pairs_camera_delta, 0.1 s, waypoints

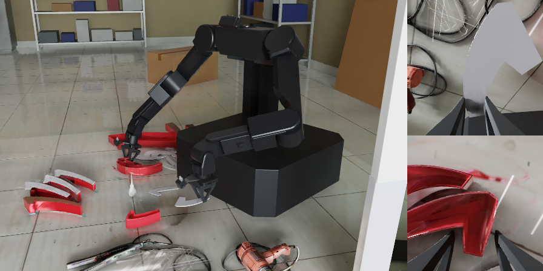R -399 125 2156, -23 96 16, -64 -27 72, 51. L -4 223 1448, 0 93 36, -61 -28 74, 24. Base. Camera 892, 0 -94 -34

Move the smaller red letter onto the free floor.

R: rotation rx=-0.1 ry=-0.2 rz=-0.1 grip=-7 | L: position x=+0 y=+0 z=+0 rotation rx=+0.5 ry=-0.5 rz=-0.2 grip=-24 | base forward=+0 left=+0 turn_left=+0.0
